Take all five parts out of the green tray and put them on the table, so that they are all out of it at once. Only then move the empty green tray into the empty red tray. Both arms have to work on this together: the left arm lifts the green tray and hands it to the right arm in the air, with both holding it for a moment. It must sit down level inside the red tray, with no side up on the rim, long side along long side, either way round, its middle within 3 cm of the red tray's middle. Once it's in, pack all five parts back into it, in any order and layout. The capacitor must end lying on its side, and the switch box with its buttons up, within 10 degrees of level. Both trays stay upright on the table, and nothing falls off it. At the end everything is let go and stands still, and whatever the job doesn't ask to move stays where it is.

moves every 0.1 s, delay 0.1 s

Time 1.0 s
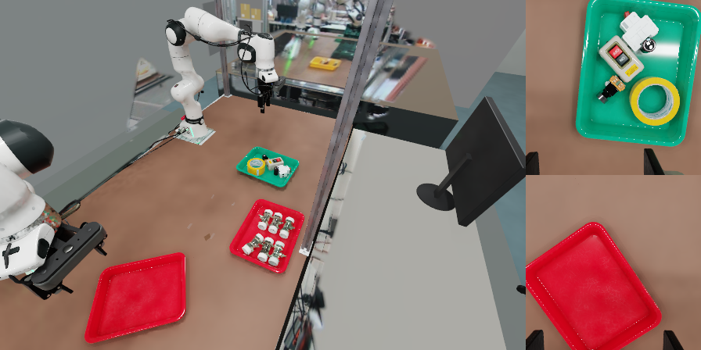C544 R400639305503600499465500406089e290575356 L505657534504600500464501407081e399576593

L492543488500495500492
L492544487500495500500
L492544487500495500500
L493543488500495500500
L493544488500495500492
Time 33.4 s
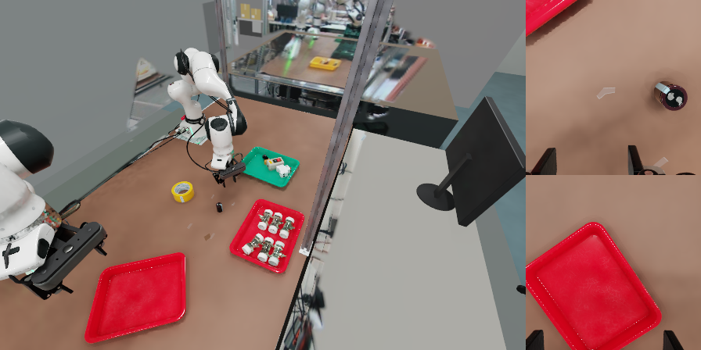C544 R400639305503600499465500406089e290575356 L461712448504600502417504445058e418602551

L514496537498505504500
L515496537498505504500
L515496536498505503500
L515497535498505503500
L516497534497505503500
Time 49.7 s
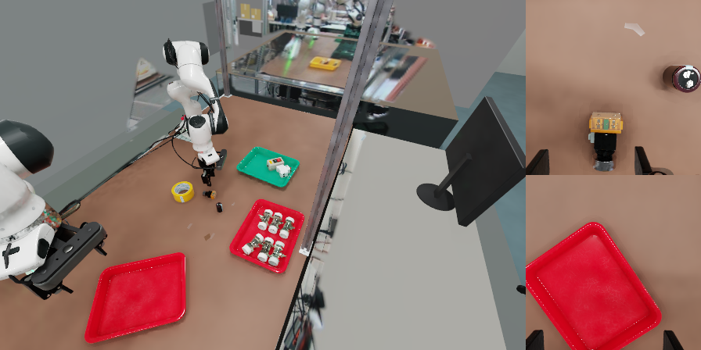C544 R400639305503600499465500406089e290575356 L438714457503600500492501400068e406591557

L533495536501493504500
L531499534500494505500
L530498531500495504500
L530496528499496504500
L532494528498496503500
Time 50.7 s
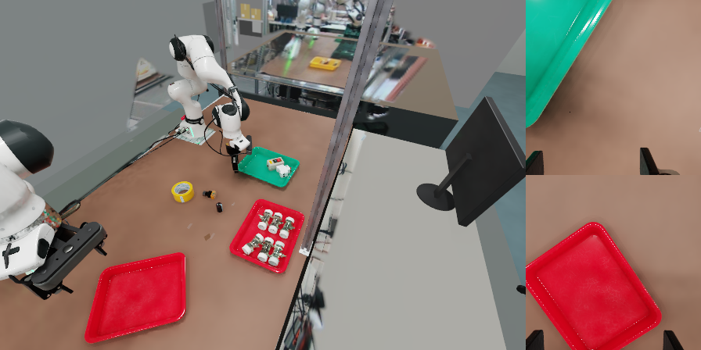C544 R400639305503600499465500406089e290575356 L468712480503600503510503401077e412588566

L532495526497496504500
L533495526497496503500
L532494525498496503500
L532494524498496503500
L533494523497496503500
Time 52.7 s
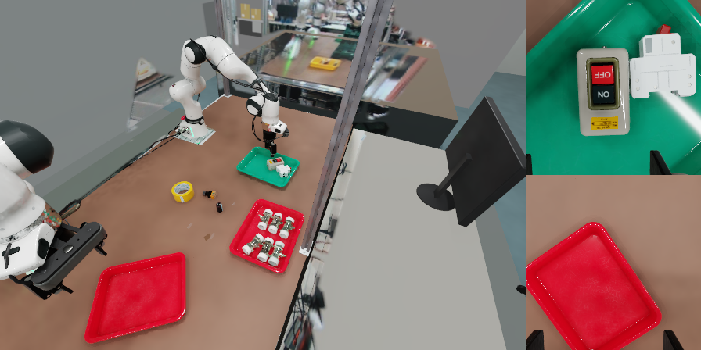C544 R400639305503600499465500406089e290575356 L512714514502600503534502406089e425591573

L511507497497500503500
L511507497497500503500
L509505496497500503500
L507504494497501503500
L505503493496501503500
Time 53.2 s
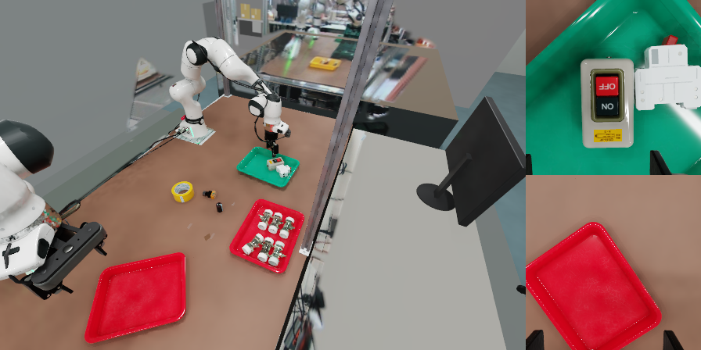C544 R400639305503600499465500406089e290575356 L515715516502600504536503407089e427593573

L504502493496501503500
L504502493497501503500
L504502493497501503500
L504502495498501502500
L502502497
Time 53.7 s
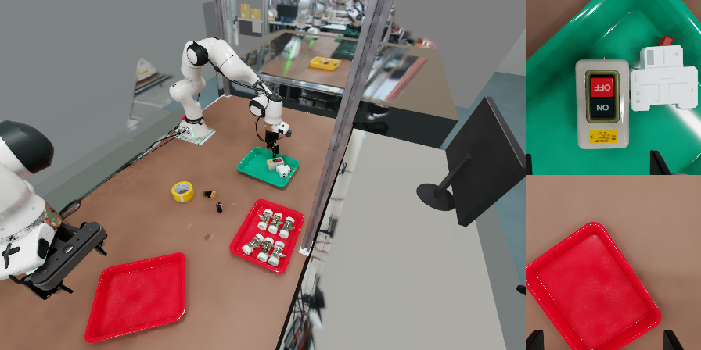C544 R400639305503600499465500406089e290575356 L516716514501600502535501407089e427593573

L500501498
L498500499
L497499499
L497498500
L498499500
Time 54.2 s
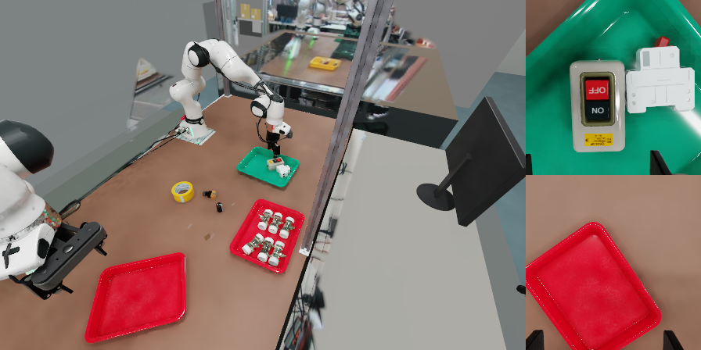C544 R400639305503600499465500406089e290575356 L516716514500600501535501406089e429595572

L498499500
L499499501
L499499501
L499499501
L499499501
L501513500
L503527498499499500500
L504534497
L505540497
L504538497
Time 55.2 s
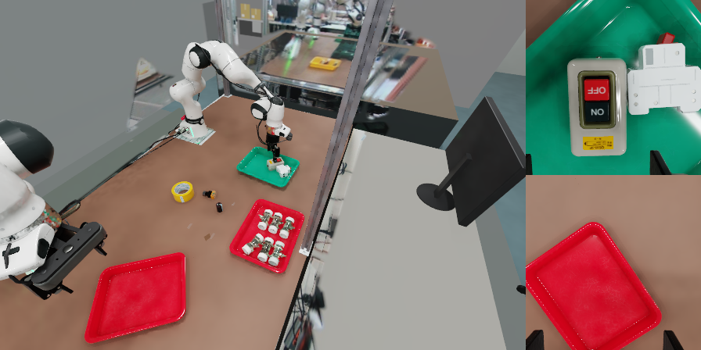C544 R400639305503600499465500406089e290575356 L516721514499600501535501406089e430596571

L504533496
L503526497
L503520497
L503516497
L502513498
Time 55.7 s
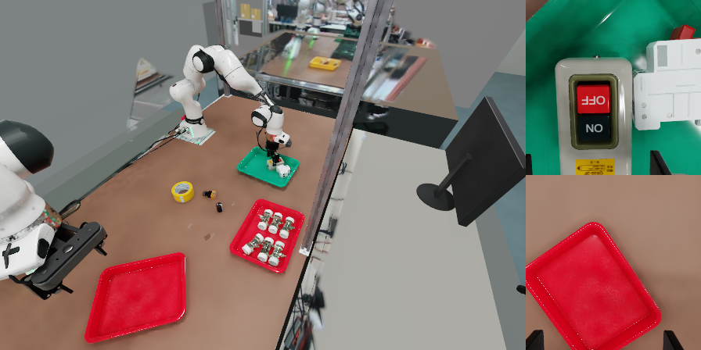C544 R400639305503600499465500406089e290575356 L516732514498600501536502407089e434601569

L502513498
L501513498
L501514499
L501513499
L501510499
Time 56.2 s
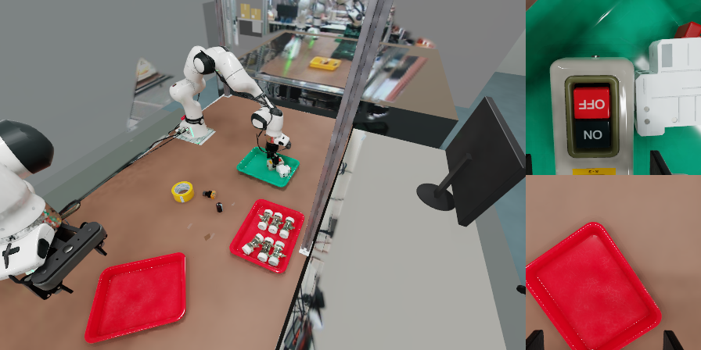C544 R400639305503600499465500406089e290575356 L516735514498600501536502407089e435602569

L501507499
L501505499
L501504499
L500504499
L499503500
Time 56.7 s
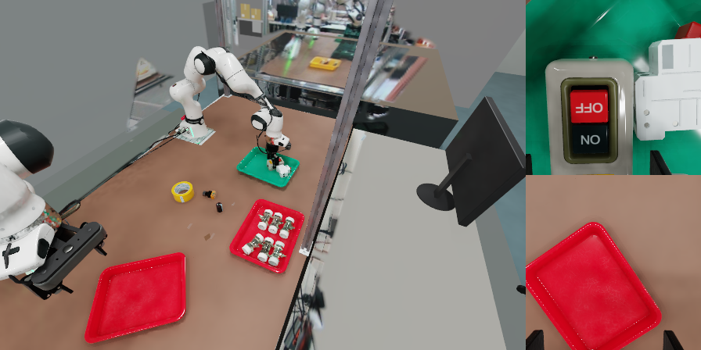C544 R400639305503600499465500406089e290575356 L516736514499600500536501407089e435603568

L499502500500500500460
L500501500500500500460
L500500500500500500460
L500500499500500500460
L500500500500500500460
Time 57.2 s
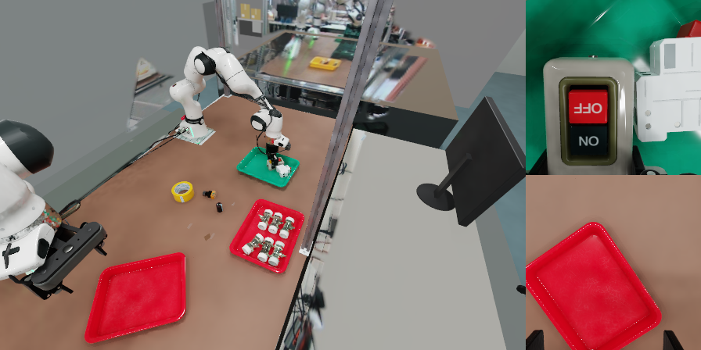C544 R400639305503600499465500406089e290575356 L516737514499600500536500407060e436603568

L500500500500500500460
L500500500500500500460
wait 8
L500480500
L500460500
L491443494501502500490
L482429490501503500490
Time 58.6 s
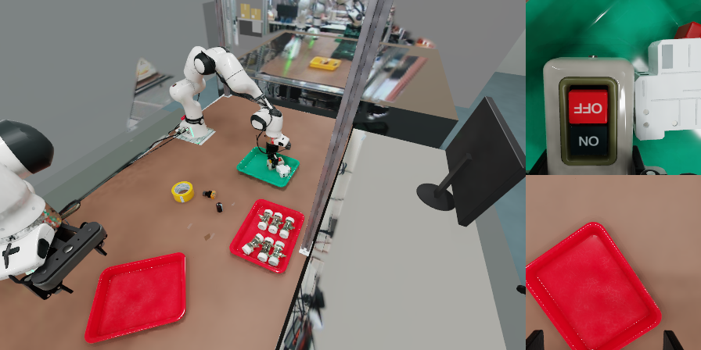C544 R400639305503600499465500406089e290575356 L516735513499600500536500407060e434602569

L470438482501503500490
L461454477501503499490
L456472479
L453486481502501500490
L454490482
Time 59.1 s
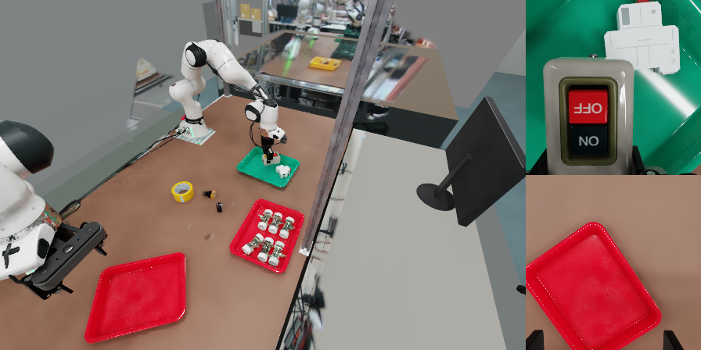C544 R400639305503600499465500406089e290575356 L507719504499600499531499405060e426594570

L458490483
L460488481501499498490
L460486481501500498490
L461486481
L460486481
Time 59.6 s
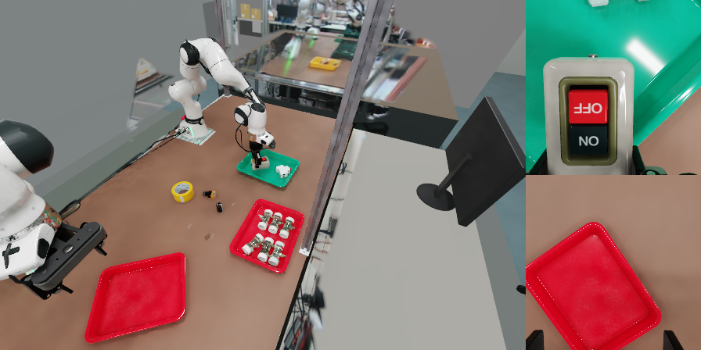C544 R400639305503600499465500406089e290575356 L491720495497600499529500404060e421592568

L461486481501500497490
L462486482501500497490
L462486482501500497490
L462486481502500496490
L464487482502500496490
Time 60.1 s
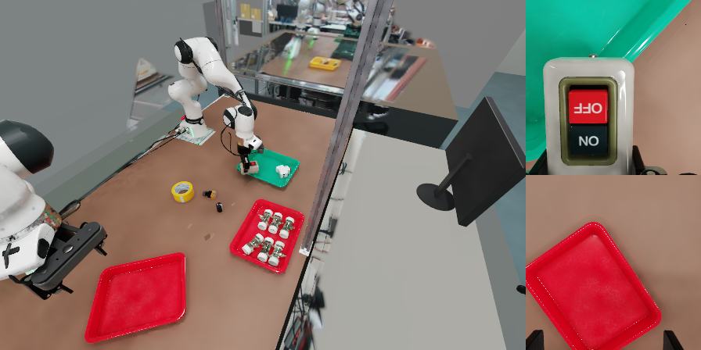C544 R400639305503600499465500406089e290575356 L475719485496600499526500404060e416590566

L464487481502500496490
L464487481502500496490
L466487483502500495490
L466487482502500495490
L466486482502501495490
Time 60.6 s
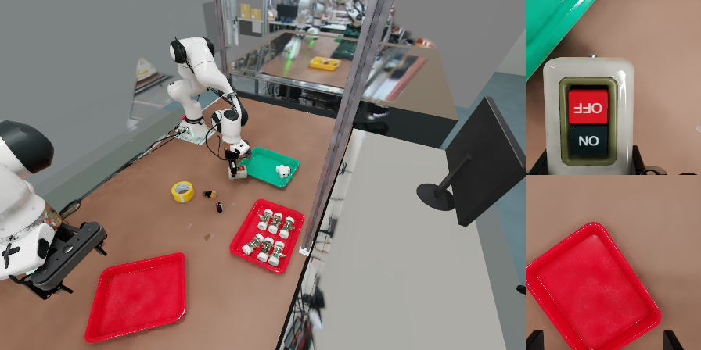C544 R400639305503600499465500406089e290575356 L460719474495600499525500403060e412590563

L467486482501501495490
L467486480501501495490
L468486479501500495490
L469486479501500495490
L470486477501500495490
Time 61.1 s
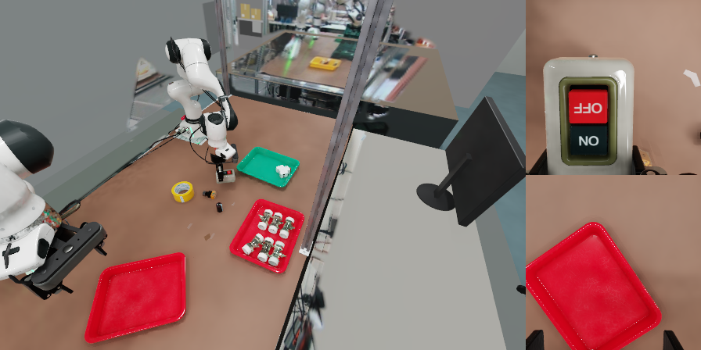C544 R400639305503600499465500406089e290575356 L446718467495600499522500403060e408590561

L470487475501501495490
L471488475502500496490
L470490474502500496490
L470492472502500496490
L471494472502501496490
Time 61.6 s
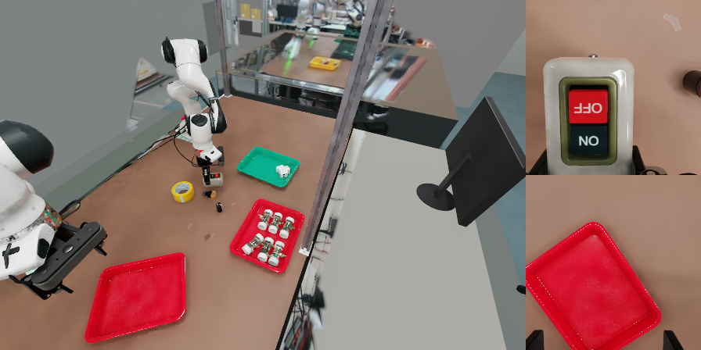C544 R400639305503600499465500406089e290575356 L429716457496600498520499402060e403590558

L470495471502501496490
L470496470503500496490
L471495470503500496490
L471495469502500496490
L470495468502500496490
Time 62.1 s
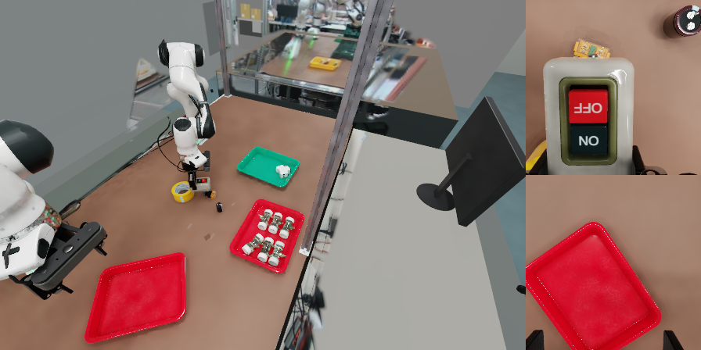C544 R400639305503600499465500406089e290575356 L414716448496600499517500401060e400593553

L471495470502500496490
L471495469502500496490
L470494468502500495490
L472494468501500495490
L471494468501500495490
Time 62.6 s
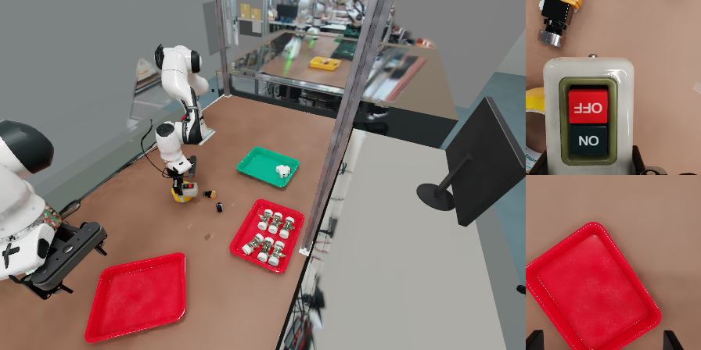C544 R400639305503600499465500406089e290575356 L400715438496600500515500401060e397597547

L470495468501500496490
L471495468501500496490
L472501468501500495490
L472506467501500495490
L474510469501500495490
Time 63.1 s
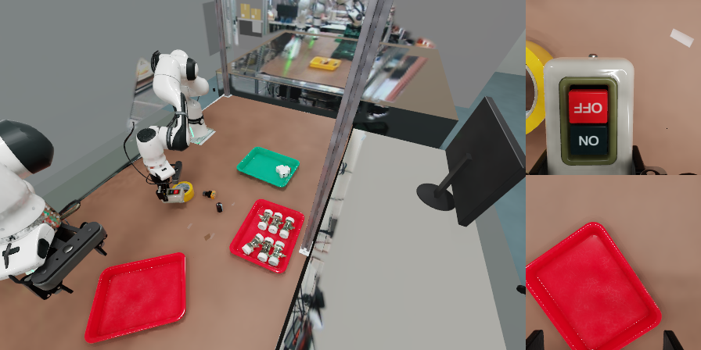C544 R400639305503600499465500406089e290575356 L385716428496600500512500401060e393604540

L482522473501500495490
L491529478501500495490
L498532483501499495490
L503525486500499495490
L506519487499498495490
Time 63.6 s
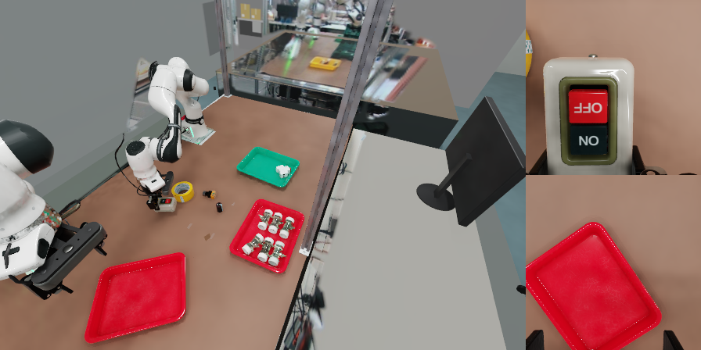C544 R400639305503600499465500406089e290575356 L376725423495600501509502400060e390613533

L508513489499498495490
L509510490499498495490
L509507491499498494490
L509505491498498494490
L509505492498498494490
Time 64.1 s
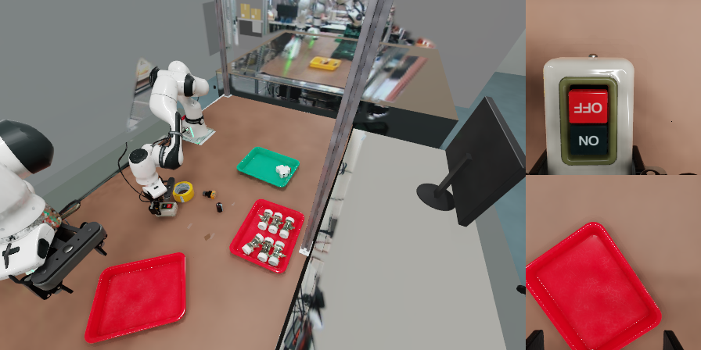C544 R400639305503600499465500406089e290575356 L375734422495600502509503400060e390618530

L508504493498498494490
L508505494499498494490
L508505495499498494490
L509502495499498494490
L509499494499498494490
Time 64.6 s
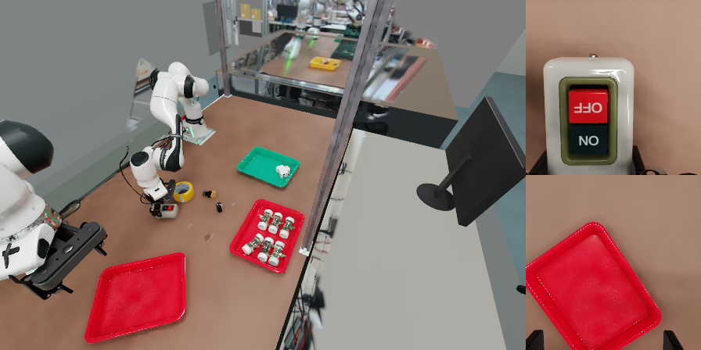C544 R400639305503600499465500406089e290575356 L375737422495600502509502400060e390619529

L509497494499498494490
L509495494499498494490
L509495494499498494490
L509495494499498494527
L506496494499498496527
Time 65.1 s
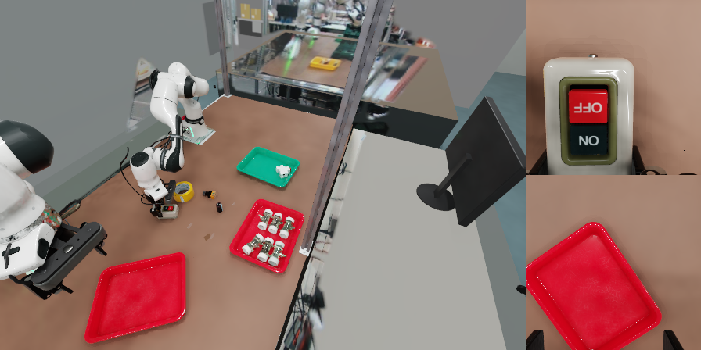C544 R400639305503600499465500406089e290575356 L376738422497600501509502400060e390620529

L504497496499499497527
L502499499500500499519
L501501502501500499506
L501503503
L501503503
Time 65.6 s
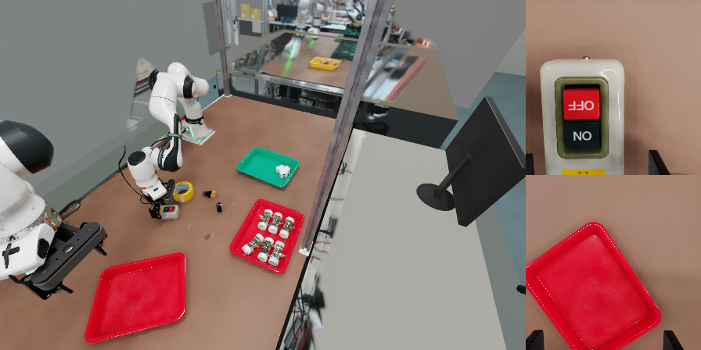C544 R400639305503600499465500406089e290575356 L378736420500600500510500401087e389620529

L500502502
L499502501
hold
hold
hold
hold
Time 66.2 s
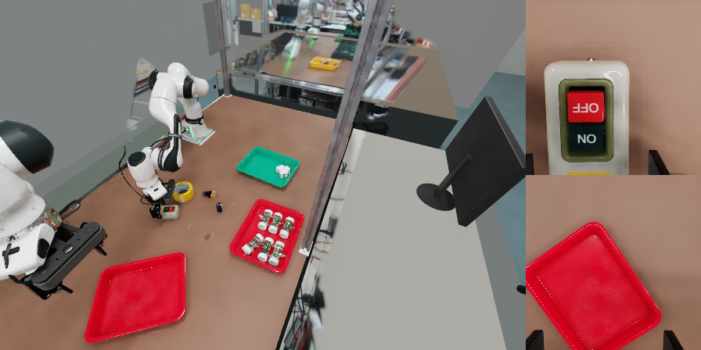C544 R400639305503600499465500406089e290575356 L378737421500600501510501401087e389620529

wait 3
L500479499
L500459500
L502439502500499501500
L504425506500498501500
L514434515500497501500
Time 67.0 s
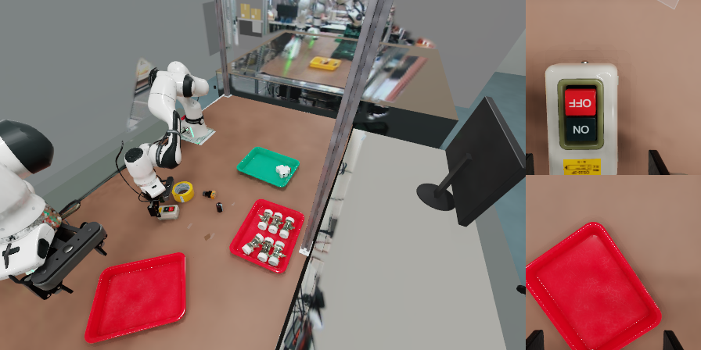C544 R400639305503600499465500406089e290575356 L379728419501600500511500401087e389618530

L523449523501497502500
L529467529501497503500
L535485535502497504500
L537494537502498505500
L536497537501499505500
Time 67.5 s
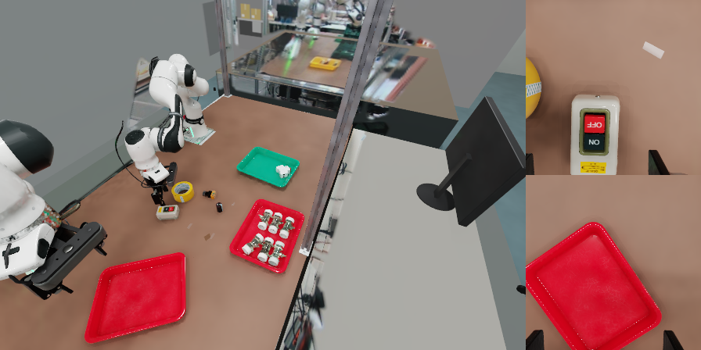C544 R400639305503600499465500406089e290575356 L388712421504600500515499401087e391608536

L536497536500499505500
L536496536499499504500
L536495536499499504500
L536494536498500504500
L536494535498500504500
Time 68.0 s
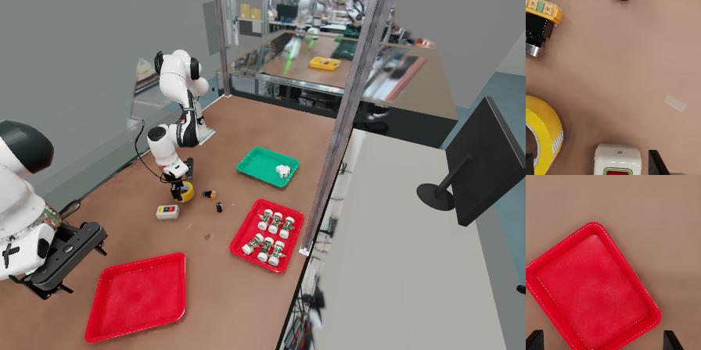C544 R400639305503600499465500406089e290575356 L406713431503600502519501402087e397602542

L536494535498499504500
L536494535499499503500
L536494535499499503500
L535494534498499504500
L534495533498499504500
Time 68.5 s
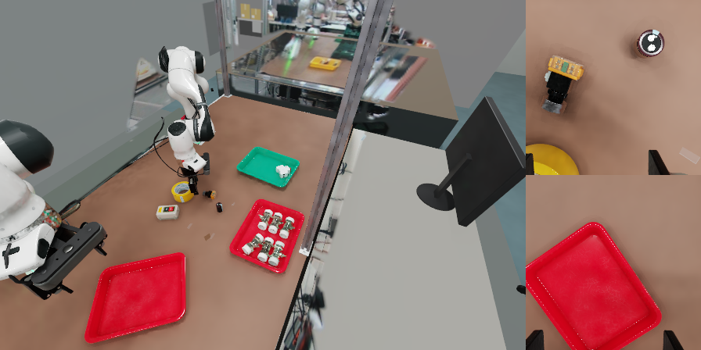C544 R400639305503600499465500406089e290575356 L422712440503600502522502402087e402598547

L535495533498499504500
L535495533498500503500
L535495532498500503500
L534495532497499503500
L533495532497499503500
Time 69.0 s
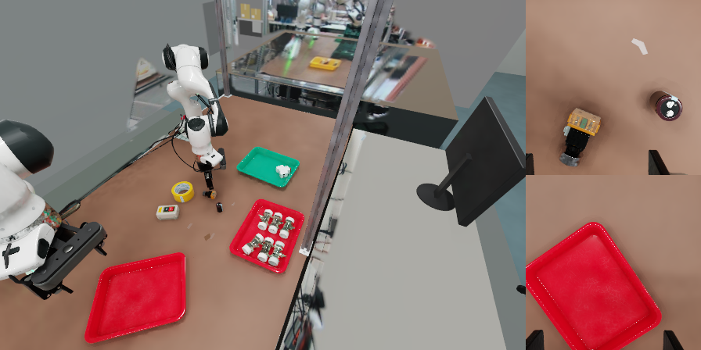C544 R400639305503600499465500406089e290575356 L437712448503600503524502403087e405596551

L534495532497499503500
L534495532497499504500
L534495531497499504500
L534495530497499503500
L534495530497499503500
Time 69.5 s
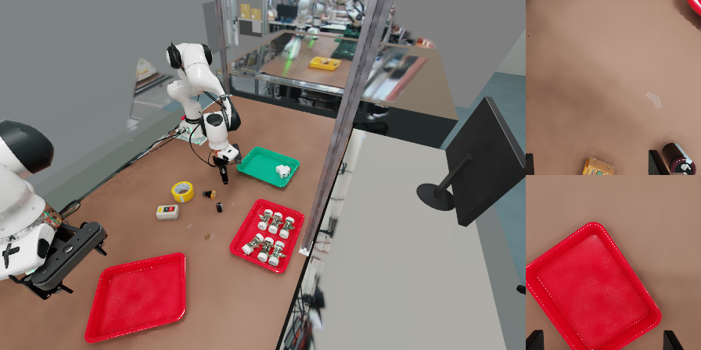C544 R400639305503600499465500406089e290575356 L455712458502600503527502404087e410594555

L532495529497499503500
L532495529497499503500
L533495529497499503500
L533495528497499503500
L534495528497499503500
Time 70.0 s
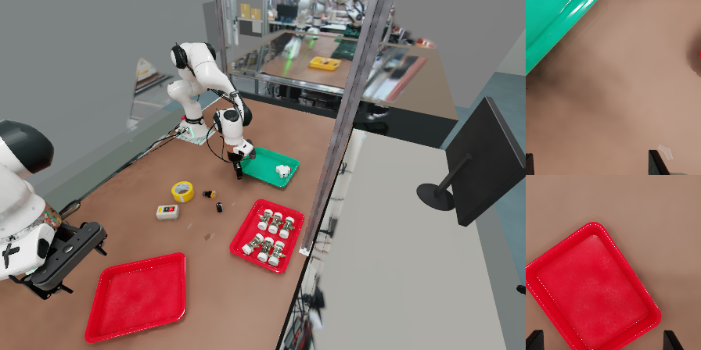C544 R400639305503600499465500406089e290575356 L471712467502600503530503405087e414594558

L535495526497499503500
L535495524497499503500
L535495523497499503500
L536496522497499503500
L536498521497499504500
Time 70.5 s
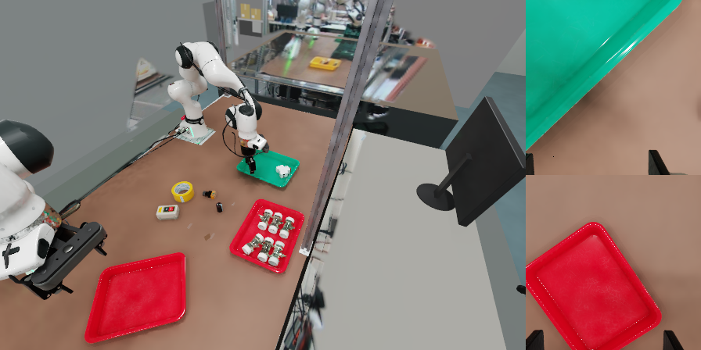C544 R400639305503600499465500406089e290575356 L485711476503600503532502405087e418594561

L537500521497499504500
L538502520497499504500
L538503519497499504500
L538503518497500504500
L539503518497500504500
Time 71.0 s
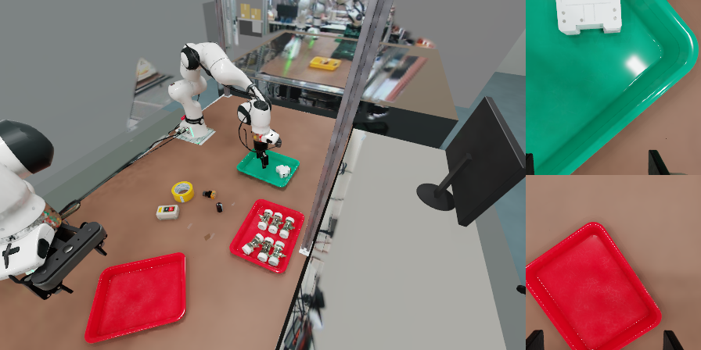C544 R400639305503600499465500406089e290575356 L502710487502600503535502406087e424596563

L539502517497499503500
L540502518497499503500
L538502517497499503500
L535503515497500504500
L527503510497500504500
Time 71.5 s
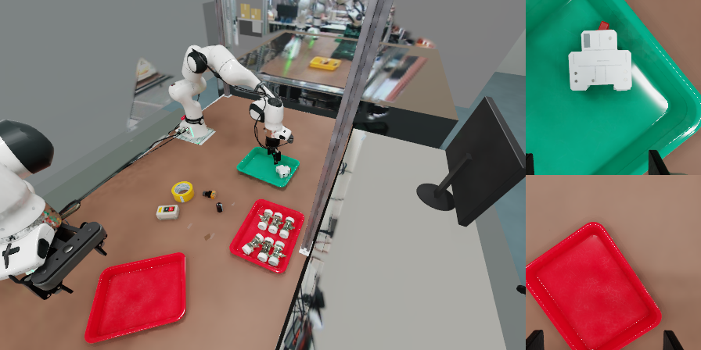C544 R400639305503600499465500406089e290575356 L518711495503600503538502407087e430600564

L522506507497500504500
L517509504496500503500
L513510503496500503500
L511510503496501503500
L509509502496501503500
